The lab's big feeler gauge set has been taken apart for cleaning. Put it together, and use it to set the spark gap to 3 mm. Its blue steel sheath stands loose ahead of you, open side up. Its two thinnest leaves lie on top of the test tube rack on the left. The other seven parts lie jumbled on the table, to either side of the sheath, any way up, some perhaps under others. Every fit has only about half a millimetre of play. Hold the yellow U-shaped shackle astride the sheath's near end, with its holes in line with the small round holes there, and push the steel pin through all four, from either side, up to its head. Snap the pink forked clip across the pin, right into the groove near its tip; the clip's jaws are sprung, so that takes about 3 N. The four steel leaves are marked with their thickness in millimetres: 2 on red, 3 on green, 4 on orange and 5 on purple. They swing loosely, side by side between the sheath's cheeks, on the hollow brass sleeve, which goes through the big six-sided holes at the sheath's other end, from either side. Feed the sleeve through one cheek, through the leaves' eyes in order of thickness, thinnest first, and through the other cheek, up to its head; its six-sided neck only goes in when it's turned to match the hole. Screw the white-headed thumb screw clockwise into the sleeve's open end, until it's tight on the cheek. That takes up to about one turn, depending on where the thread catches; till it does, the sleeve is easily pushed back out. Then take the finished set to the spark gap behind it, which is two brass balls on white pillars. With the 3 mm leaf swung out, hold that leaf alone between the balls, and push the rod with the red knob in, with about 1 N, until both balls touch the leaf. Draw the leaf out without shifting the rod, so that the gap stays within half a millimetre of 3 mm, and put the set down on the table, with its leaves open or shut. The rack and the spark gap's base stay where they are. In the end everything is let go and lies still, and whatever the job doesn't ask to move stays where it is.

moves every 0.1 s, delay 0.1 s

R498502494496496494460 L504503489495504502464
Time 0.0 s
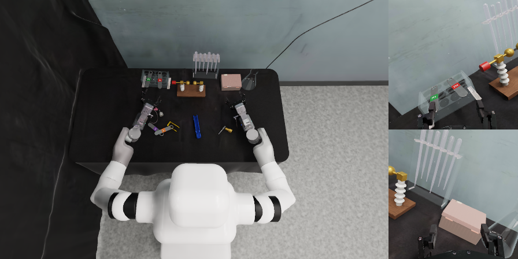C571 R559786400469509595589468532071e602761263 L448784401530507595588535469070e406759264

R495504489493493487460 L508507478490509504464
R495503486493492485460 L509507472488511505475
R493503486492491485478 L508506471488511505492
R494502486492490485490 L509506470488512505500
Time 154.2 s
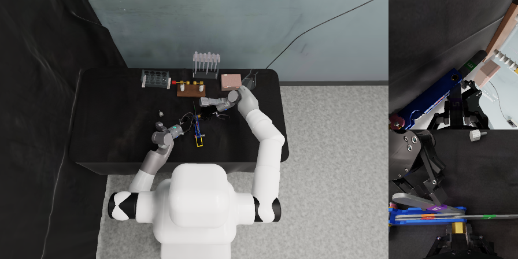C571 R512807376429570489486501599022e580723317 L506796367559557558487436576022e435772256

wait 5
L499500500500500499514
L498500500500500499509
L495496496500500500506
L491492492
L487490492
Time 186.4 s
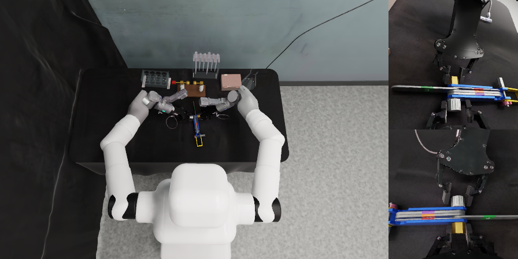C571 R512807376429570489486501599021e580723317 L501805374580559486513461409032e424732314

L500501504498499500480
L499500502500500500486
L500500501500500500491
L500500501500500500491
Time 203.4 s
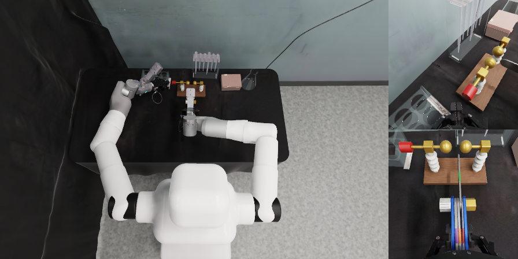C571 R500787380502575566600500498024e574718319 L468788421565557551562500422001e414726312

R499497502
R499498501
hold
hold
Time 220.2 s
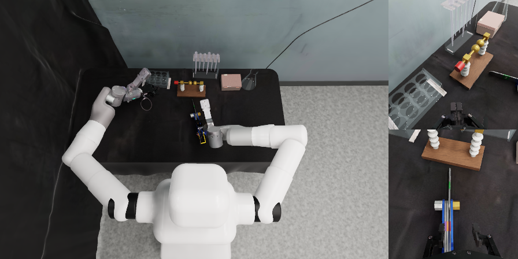C571 R516789367483574565597501525045e597705312 L456777406564557551562500422002e392720298

done
